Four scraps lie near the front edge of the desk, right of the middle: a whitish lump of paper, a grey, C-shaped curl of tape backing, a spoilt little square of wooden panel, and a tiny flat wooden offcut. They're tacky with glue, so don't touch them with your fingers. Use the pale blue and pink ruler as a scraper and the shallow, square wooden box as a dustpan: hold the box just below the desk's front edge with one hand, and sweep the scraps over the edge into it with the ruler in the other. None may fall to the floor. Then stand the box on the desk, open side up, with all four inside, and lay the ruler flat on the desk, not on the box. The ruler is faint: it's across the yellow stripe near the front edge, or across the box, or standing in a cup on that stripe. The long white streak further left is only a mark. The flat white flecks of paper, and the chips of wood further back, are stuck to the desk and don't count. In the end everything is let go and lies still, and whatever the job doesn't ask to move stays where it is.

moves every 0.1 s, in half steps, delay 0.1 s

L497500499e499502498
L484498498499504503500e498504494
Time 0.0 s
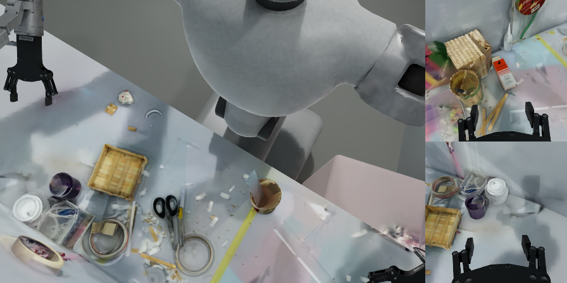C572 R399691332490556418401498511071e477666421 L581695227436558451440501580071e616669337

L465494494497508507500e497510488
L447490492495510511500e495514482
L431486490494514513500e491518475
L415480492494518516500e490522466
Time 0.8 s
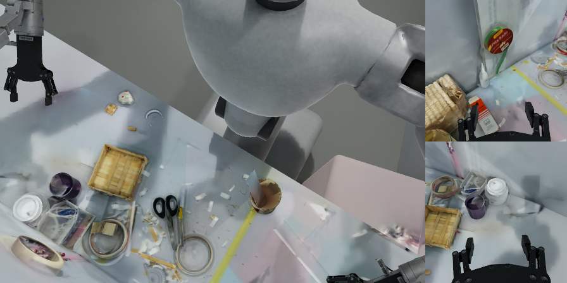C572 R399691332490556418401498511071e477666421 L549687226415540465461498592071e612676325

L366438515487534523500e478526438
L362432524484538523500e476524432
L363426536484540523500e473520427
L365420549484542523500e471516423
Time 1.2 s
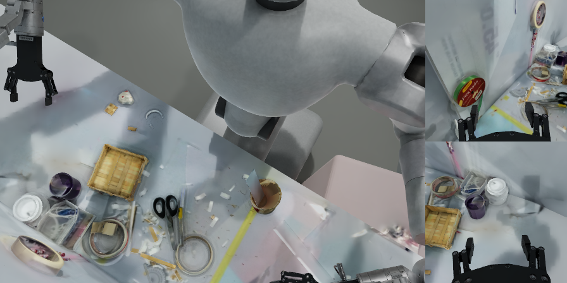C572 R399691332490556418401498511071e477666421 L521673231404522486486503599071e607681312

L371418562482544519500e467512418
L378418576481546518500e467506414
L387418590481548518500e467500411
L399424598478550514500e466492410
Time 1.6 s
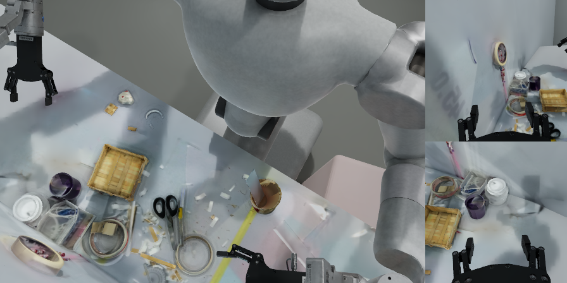C572 R399691332490556418401498511071e477666421 L496657246402509516518516597071e600682295

L412434606476550511500e465484408
L427444614477550508500e465476408
L442456618477550506500e466470412
L456470618477548501500e467462414
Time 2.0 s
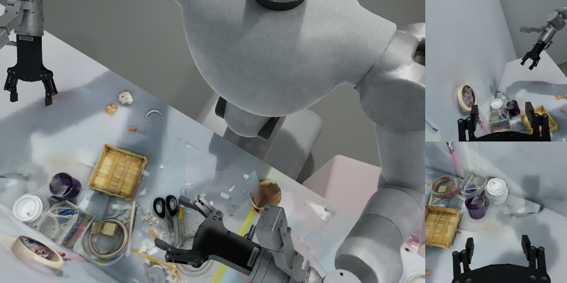C572 R399691332490556418401498511071e477666421 L480645270413508549549533581071e594678277

L470486618474548498500e470452415
L485500611475546495500e472446418
L497514600474542491500e473440424
L508528588475540488500e477434429
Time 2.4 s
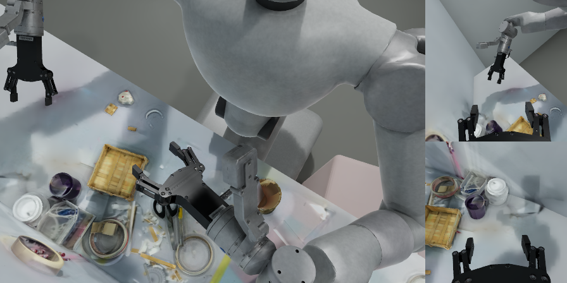C572 R399691332490556418401498511071e477666421 L476645293434521572572542554071e588667261

L519540576476538485500e480428434
L528550561475534481500e485422441
L535556546477530479500e489420447
L540560528478526478500e492418455
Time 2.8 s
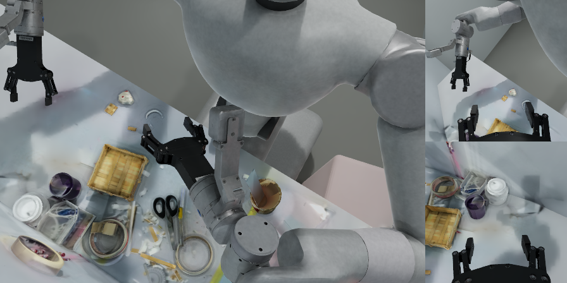C572 R399691332490556418401498511071e477666421 L482654307458540581588539527071e584653249

L544562512477522477500e496416462
L549560498479518476500e501416468
L552558487481514474500e505416475
L553556475481510474500e508418483
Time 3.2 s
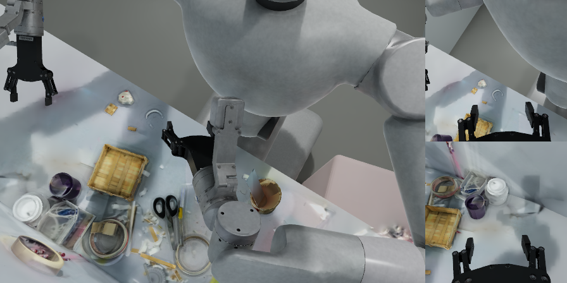C572 R399691332490556418401498511071e477666421 L492667308477557579596525510071e584636242

L554550466482506476500e511420488
L553544460485502477500e516424494
L552536456486500478500e516428499
L550530452487498480500e518430502
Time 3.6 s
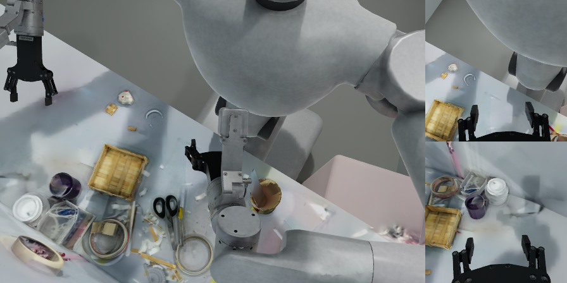C572 R399691332490556418401498511071e477666421 L503676301490568573599509505071e586621240

L549526451488494482500e519434507
L549520451491492482500e521440510
L546514453492492484500e519446511
L542510455491492487500e518452512
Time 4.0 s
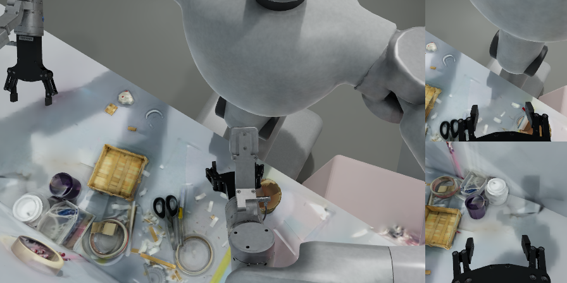C572 R399691332490556418401498511071e477666421 L513681292496573568600497509071e590609242

L538508460492490488500e519456514
L535504462495490489500e517462515
L531502467496492491500e516466513
L528500470496492493500e516472513
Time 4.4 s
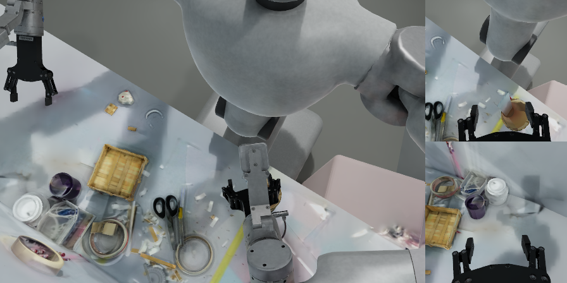C572 R399691332490556418401498511071e477666421 L521682284498576565598489515071e594601244

L524500475496492493500e516476513
L520498480498492494500e512480511
L516498484499494496500e508484509
L511498488e507488507
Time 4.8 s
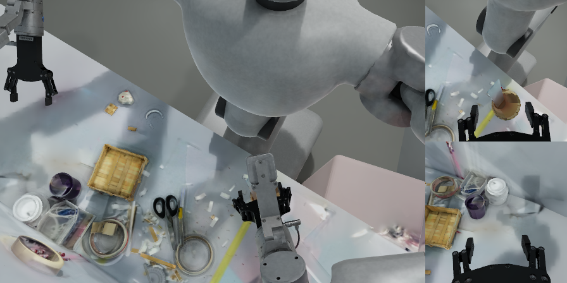C572 R399691332490556418401498511071e477666421 L525682280498577563597486520071e596597246

L507498493e505494504
L502500496e504498502
hold
hold
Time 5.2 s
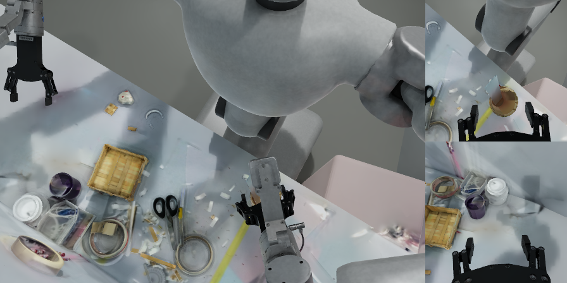C572 R399691332490556418401498511071e477666421 L525682279498578563597486521071e596596247

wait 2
R499500498e497498502
R498502494502494503500e486490507
R499504488506486508500e469480515
R499506484507480510500e453470524
R503508479509474511500e438458527
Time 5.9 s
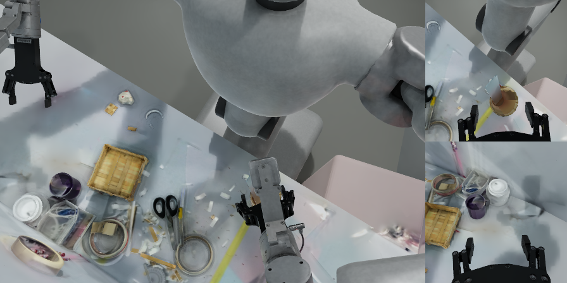C572 R398691330494557418400492502071e471662424 L525682279498578563597486521071e596596247

R505514475513468513500e427448527
R511518469514464514500e415438523
R517524467513460513500e407428516
R526532466512456511500e401422506
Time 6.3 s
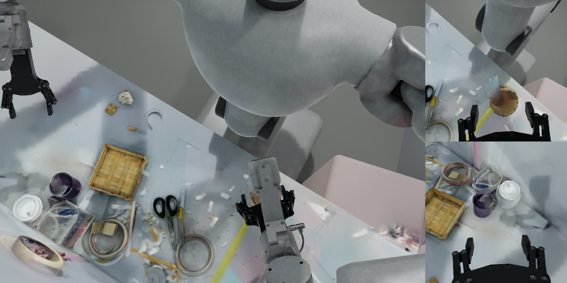C572 R401694323508564423404483477071e455651427 L525682279498577563597486521071e596596247

R531540467514454510500e394418492
R542544470514452507500e392416475
R549548472515452504500e392416461
R556554480514452500500e396420444
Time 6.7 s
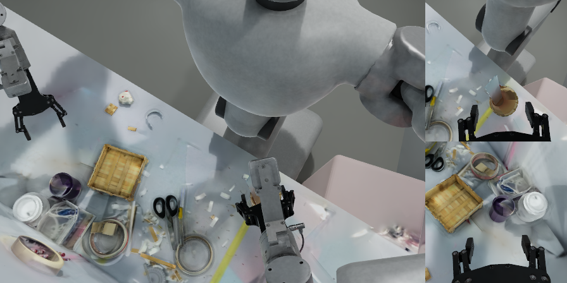C572 R408702316528570434418481445071e435635423 L525682279498577563597486521071e596596247

R562556485513454498500e403426430
R564556491513456498500e412432419
R568556498513456494500e422444408
R568554505513458491500e432454401
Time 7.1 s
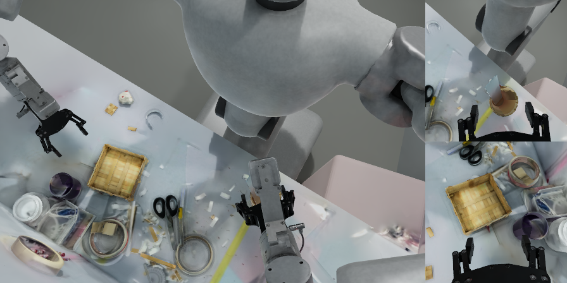C572 R422712313548573452440487421071e417622408 L525682279498577563597486521071e596596247

R562548507512464492500e444464401
R564548513511468491500e456474405
R552536509507470493500e466482412
R546528508507474493500e474488421
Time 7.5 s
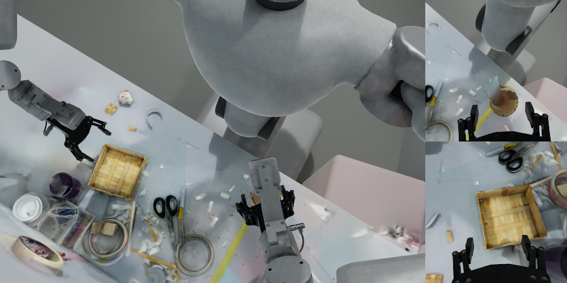C572 R433720314562572469460495409071e407616391 L525682279498577563597486521071e596596247

R540526514508480494500e484494436
R527520508505486497500e491496453
R515512504502492496500e495498470
R507506503e497500488
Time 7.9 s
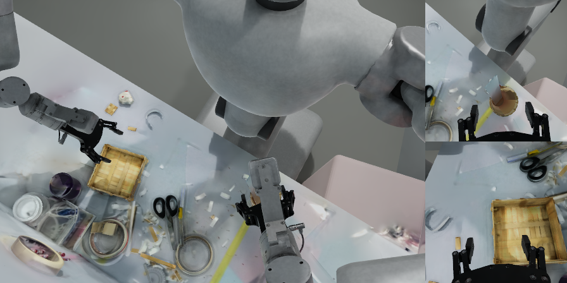C572 R439724316567571478470500405071e404615380 L525682279498577563597486521071e596596247

R501502502
R501500502
hold
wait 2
R498506501500500500460 L494508506496510498491
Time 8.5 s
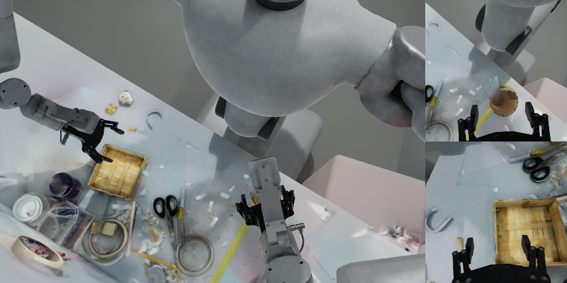C572 R440724317568571479470500405071e404615379 L525682279498577563597486521071e594596246

R495510503500500500460 L490516514493522497491
R493510504500500500464 L486516514493526497494
R495510503500500500483e497492478 L487518513495522496500
R495512503500498500493e497490473 L488520515495522496500
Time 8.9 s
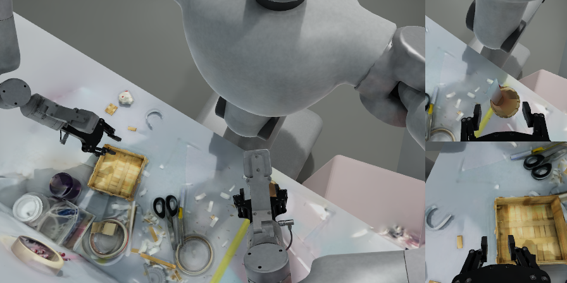C572 R439727318568570478469500405025e404615378 L524685282510580559598483506062e586595244

R494508502 L492516513496516498500
R497508499 L497516514497508499500
R501512502 L500520514
R501514502 L503522519
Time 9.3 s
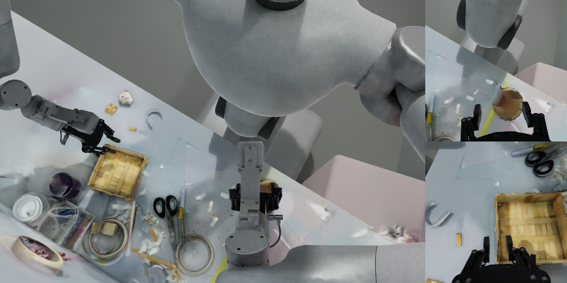C572 R438728318568571479471500404024e403615374 L523689284515581557598483499062e580595243

R498516501 L505524518
R498514501 L505524518500502500500
R500512500e498498479 L506520516
R502506499500500500476e499496484 L504510509500502500460
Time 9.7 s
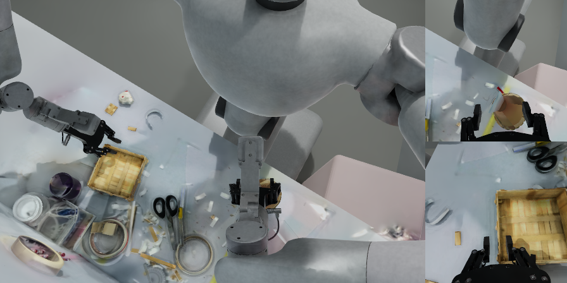C572 R438731318568570479470500405024e403616372 L523693288515581557598483499062e579597242

R500502500501500502476 L502504503500502500460
R498498497498500501486 L501502502500502500460
L501500502500500500469
L500500500500500500480
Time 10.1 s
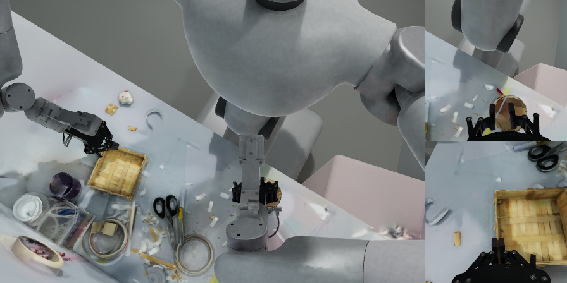C572 R439731318567571480471500404002e403615371 L524694288515581557598483498005e578597242

L500500500500500500495
hold
hold
hold
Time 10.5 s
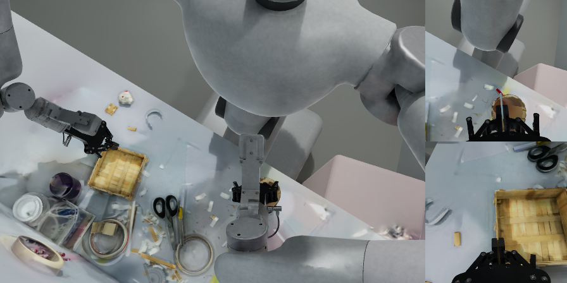C572 R438731318567571479471500404002e403615373 L524694288516581557598482498002e580596243

R501476504 L498472497500490500499
R504452509 L496442493500480500499
R515436531 L494408487498472501499
R524432551 L491388487498466501499
R529428555 L492382484498462504499
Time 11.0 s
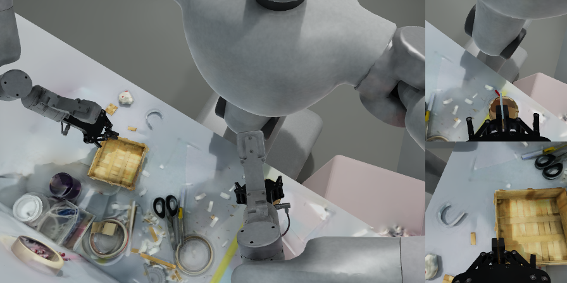C572 R441721328567572483473503404002e410617390 L523677287505580559597481518001e590592247

R530426545492506498498 L493382483498462504499
R530434523489508498498e609594632 L494404487497472502499
R522454522492508498498e566522567 L493428490497480502499
R516484528 L497462495498490501499
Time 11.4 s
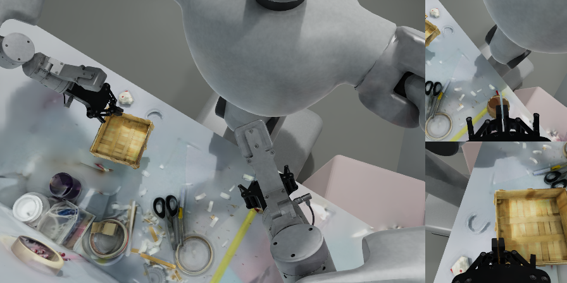C572 R446709335567571479471498404002e425631418 L522658284491581558590481539001e603587254

R507498514 L499488498
R503500505
hold
hold
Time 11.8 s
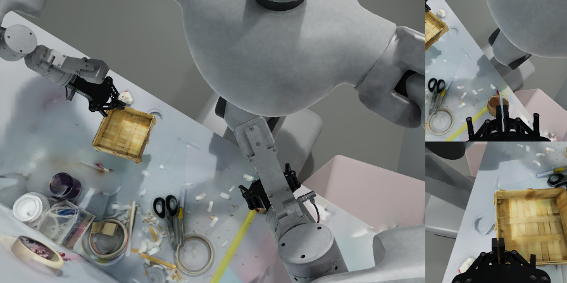C572 R447709337567571479471500404002e429631421 L522657284490581558590482540002e604587255

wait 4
R500504507499502498498e505502504
R502516525498506497498e525508519
R504530550495510496498e554514538
R510540577494514494498e581514554
R521546604495518496498e608508561
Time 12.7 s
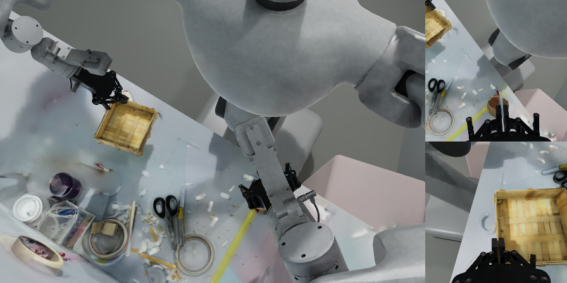C572 R448714346567569473466496406002e439632427 L522656284490581558590482540002e604587255

R534548624498522497498e627498562
R549542638501524497498e638486552
R559534646504522499498e641474539
R567524640507520500498e632466525
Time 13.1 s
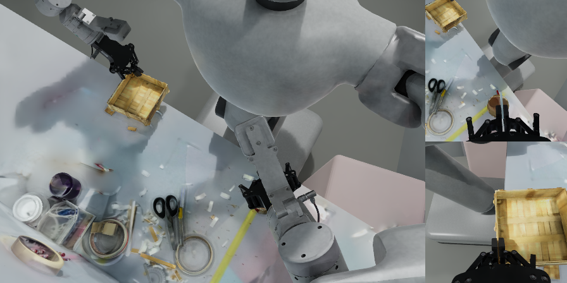C572 R456723373563569464455495411002e463630436 L522656284490581558590482540002e604587255

R566512622509518499498e613466511
R555504593509514499498e589470503
R536500558506508501498e555480500
R515500523e523490499
